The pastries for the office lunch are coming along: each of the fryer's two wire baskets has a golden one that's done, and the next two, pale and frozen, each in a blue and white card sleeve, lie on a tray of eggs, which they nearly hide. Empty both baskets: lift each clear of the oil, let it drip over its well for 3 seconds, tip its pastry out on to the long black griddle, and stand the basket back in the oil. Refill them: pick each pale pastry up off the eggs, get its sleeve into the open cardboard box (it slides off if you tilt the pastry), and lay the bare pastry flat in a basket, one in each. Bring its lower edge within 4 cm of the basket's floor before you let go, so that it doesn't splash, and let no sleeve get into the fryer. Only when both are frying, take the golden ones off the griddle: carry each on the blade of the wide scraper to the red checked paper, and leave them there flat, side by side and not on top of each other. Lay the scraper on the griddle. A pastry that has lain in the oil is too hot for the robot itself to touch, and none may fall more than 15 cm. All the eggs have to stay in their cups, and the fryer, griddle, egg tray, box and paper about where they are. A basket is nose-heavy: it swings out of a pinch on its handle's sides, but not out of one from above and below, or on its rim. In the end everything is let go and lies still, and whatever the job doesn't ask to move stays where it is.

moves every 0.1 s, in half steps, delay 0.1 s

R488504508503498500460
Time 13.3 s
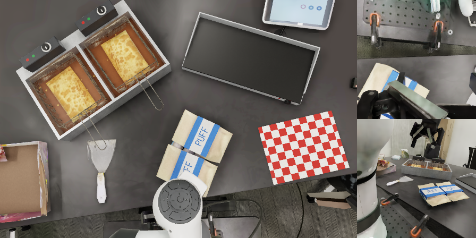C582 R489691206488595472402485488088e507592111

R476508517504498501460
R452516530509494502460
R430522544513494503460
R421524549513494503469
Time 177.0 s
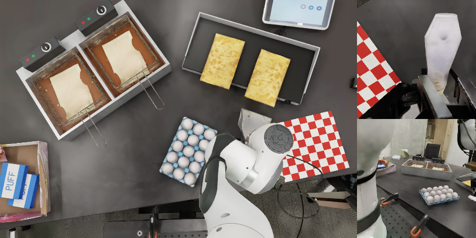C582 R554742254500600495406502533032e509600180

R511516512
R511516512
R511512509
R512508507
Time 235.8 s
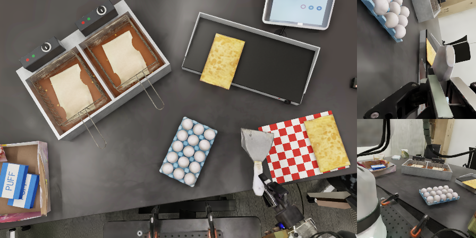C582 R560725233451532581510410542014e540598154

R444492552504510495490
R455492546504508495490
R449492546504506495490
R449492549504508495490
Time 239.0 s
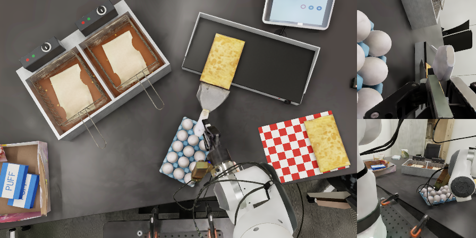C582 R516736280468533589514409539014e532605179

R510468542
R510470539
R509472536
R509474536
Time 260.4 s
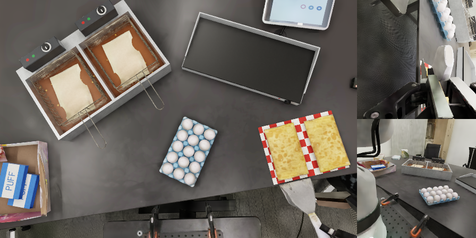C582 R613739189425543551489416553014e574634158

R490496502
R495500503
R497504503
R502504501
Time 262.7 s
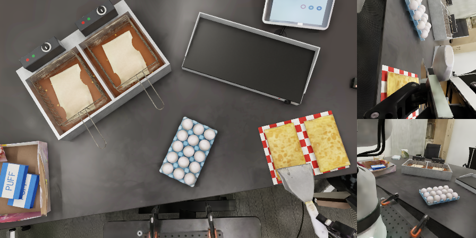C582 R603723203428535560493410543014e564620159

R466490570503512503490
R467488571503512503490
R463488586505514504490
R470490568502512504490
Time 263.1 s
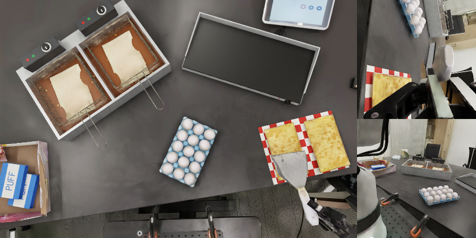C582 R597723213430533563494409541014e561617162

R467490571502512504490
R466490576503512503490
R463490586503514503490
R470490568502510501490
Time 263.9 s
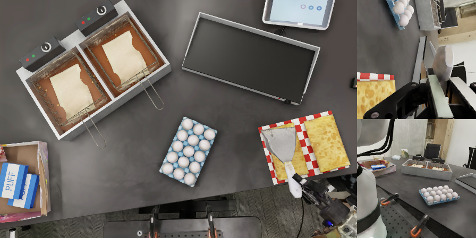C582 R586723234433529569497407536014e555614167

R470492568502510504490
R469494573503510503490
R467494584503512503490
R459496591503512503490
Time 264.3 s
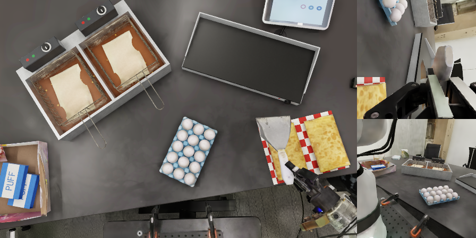C582 R581723244435527571499406534014e553613169

R457498594503512503490
R458498589503512503490
R459500588504512501490
R460502586504512501490
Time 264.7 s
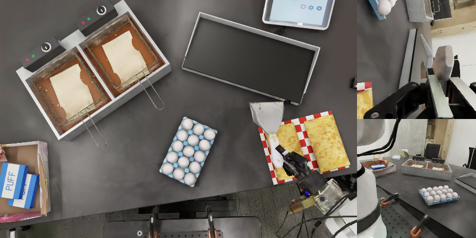C582 R574724257437525574501405532014e550613173

R464502582504510501490
R463506583504510501490
R462512585504510501490
R465514580504510501490
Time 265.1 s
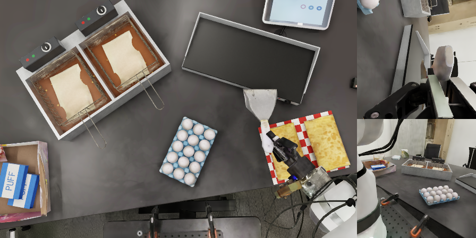C582 R567724269440523577502405531014e548613176

R464520582506510499490
R463524586506510499490
R468524583504510501490
R467524587504508501490
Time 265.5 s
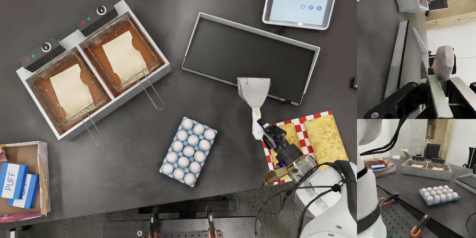C582 R560726280443522579503404529014e545614180

R470524594504508501490
R476522592506508499490
R474524598507508501490
R473526599507510501490
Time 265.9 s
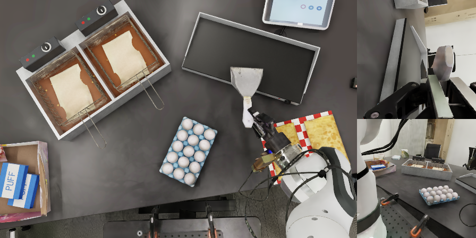C582 R553728290445521581504404528014e543617185

R474526595507510501490
R474532598507508501490
R475534596507508501490
R486530584507508501490
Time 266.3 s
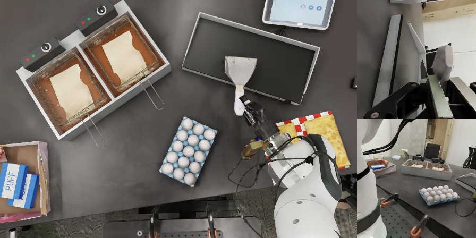C582 R547731301448520583504403525014e542620189

R496538571507506501490
R505542561507506501490
R513544554507504501490
R514536545507504501490
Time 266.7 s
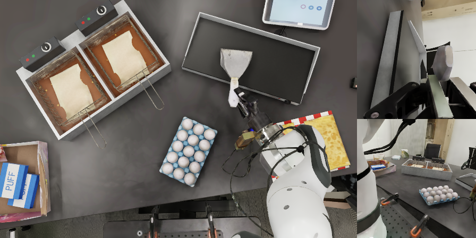C582 R544735308449518584504403523014e542625194

R514532540507504501490
R512528536507504501490
R511526534507504504490
R509524533507504504490
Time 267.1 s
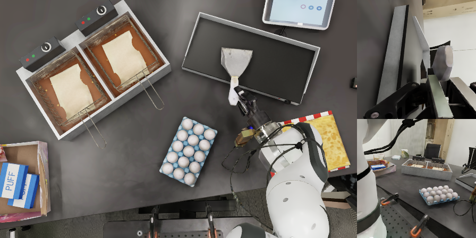C582 R545740310450518585503403522014e543630196

R507522532507504504490
R507522529507502504490
R507520529507502504490
R507514526507502504490
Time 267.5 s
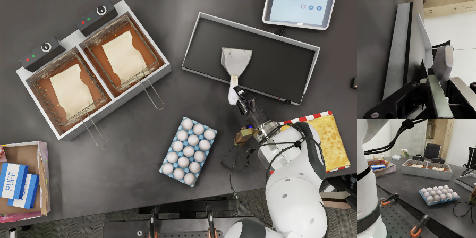C582 R545743312450517585503402521014e544633197

R507512524507502504490
R506510521506502502490
R506508518505502504490
R506508518505502504490
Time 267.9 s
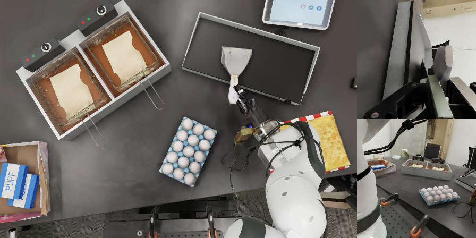C582 R545743312450516585503402520014e544634198

R506508518505502504490
R504508517505502504490
R503506513
R502504507
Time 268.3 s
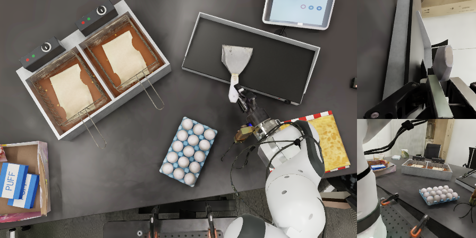C582 R546744314450514586504402519014e545636199

hold
hold
hold
R500498497
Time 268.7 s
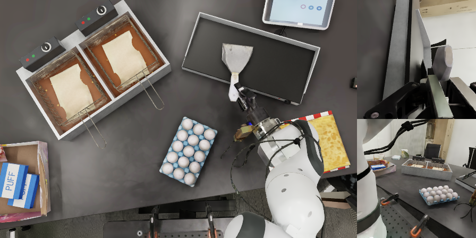C582 R546745315450513586505402518014e545638199

R500498497
R500498497
R500498497
R500498497
R500498497
R500498497
R500498497
R500498497
R500498497
R500498497
R500498497
R500498497
R500498497
R500500497497500500517
R500504497496500499517
R500512497494500498517
R500516497491500495509
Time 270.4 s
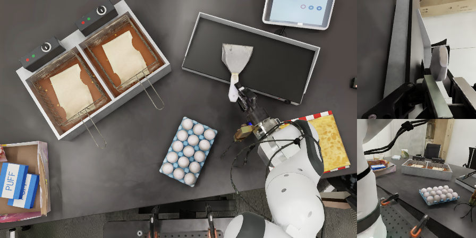C582 R546745315451514586505402518026e545638199

R497520497491500495519
R496522499489500494518
R493520499489498494533
R492520501489498494525
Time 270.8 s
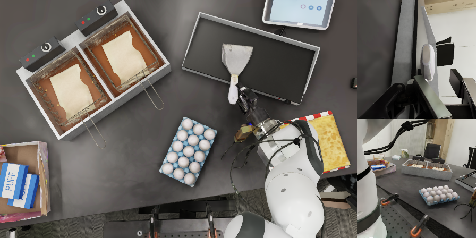C582 R547748314452517586504402522046e545638200

R492518501492496494516
R492518501492496494508
R500518497492496494500
R505518494492496494500
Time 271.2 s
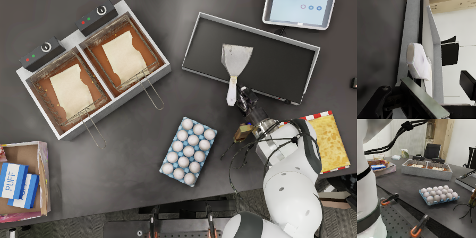C582 R547749314452520586502403524067e544638200

R517514486492496494500
R526510477492496494500
R533506473491496492500
R535502469491496495500
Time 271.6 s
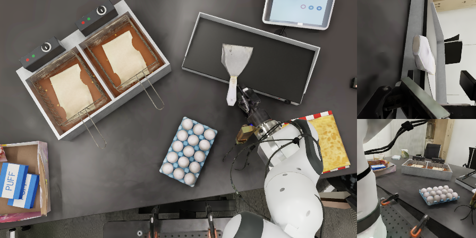C582 R550751313453523585501404526067e545637200

R531486468489494494500
R527470470489494494500
R520446472488494493500
R515430476486496491500
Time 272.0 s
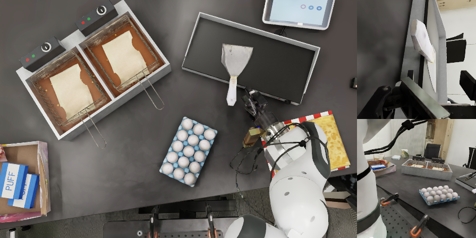C582 R555748310453526584499404530067e545634198

R512412476485496490500
R510400475482496488500
R509392474479496488500
R507386472477496487500
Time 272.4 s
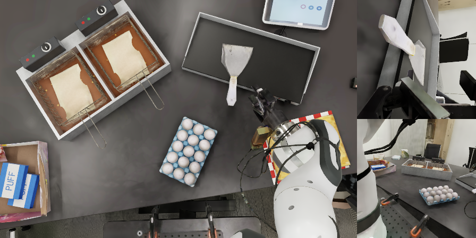C582 R559735308454533583496406535067e541624193

R503408474480496489500
R501430477485496490500
R495466481489496494500
R494496485491496495500
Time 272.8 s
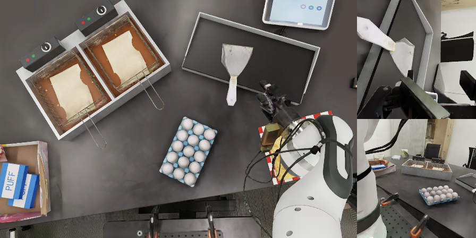C582 R561720306456540580492409541067e536613187

R493512489493496496500
R494518492494496498500
R494514498495496496500
R496512499495496496500
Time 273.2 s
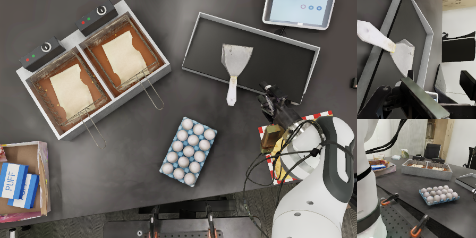C582 R561719304456541580492410543067e534611185

R496508502495496496500
R497506503
R502502504
R503500505
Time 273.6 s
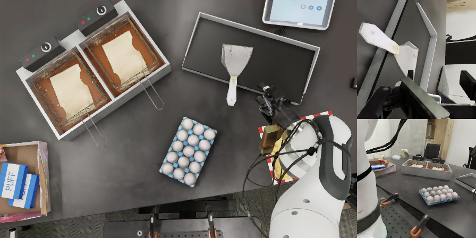C582 R560720304455544578490411545067e534611186

R506498505
R506498505
R503500505
hold
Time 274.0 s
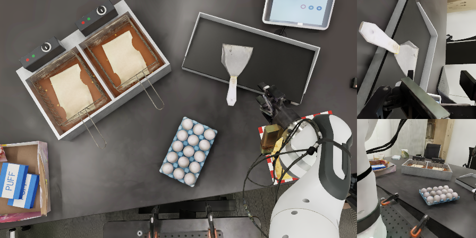C582 R560720304455544578490411545067e534611186

hold
hold
hold
hold
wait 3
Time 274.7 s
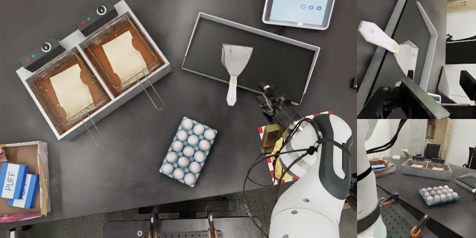C582 R561720304455544578490411545067e534612186

hold
hold
hold
hold
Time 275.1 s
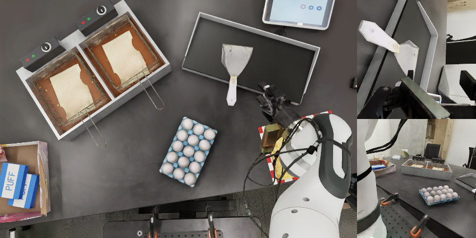C582 R561720305455544578490411545067e534612186

hold
hold
hold
hold
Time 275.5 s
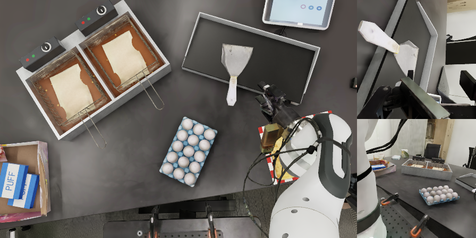C582 R560720305455544578490411545067e534612186

hold
hold
hold
hold
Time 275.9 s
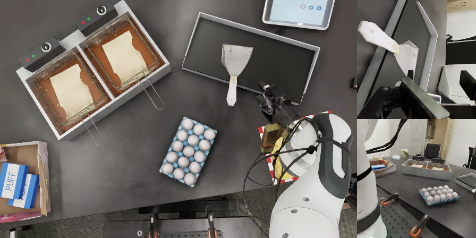C582 R560720305455544578490411545067e534612186

hold
hold
hold
hold
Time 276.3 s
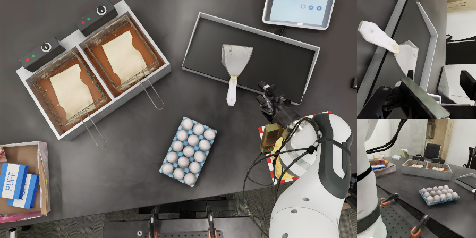C582 R560720305455544578490411545067e534612186

done
